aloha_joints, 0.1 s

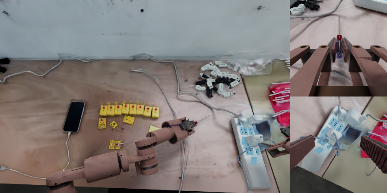R joints -73 54 122 -127 55 135 -16, 392 -442 149, 29 2 -96, 60 -78 17, 81. L joints -129 -123 144 -42 -1 37 -22, 459 -179 35, 37 -62 -69, -87 -50 -1, 12. Camera 266 -5 787, 40 6 -92, 5 -100 -4
[-2.249, -2.149, 2.514, -0.735, -0.022, 0.638, -0.382, 0.15, -1.281, 0.950, 2.130, -2.225, 0.964, 2.354, -0.284, 1.00]

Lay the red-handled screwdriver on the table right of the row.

[-2.249, -2.164, 2.511, -0.675, -0.012, 0.594, -0.389, 0.00, -1.281, 0.950, 2.130, -2.225, 0.964, 2.354, -0.284, 1.00]
